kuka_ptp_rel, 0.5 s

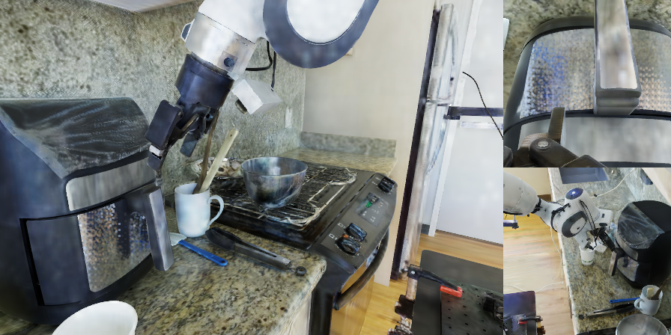R joints 5 -2 18 -135 -8 162 12, 564 234 259, 45 13 -88, -28 96 0, 89. Camera 216 536 368, 52 -81 -26, -84 -54 1

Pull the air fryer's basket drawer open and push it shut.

END
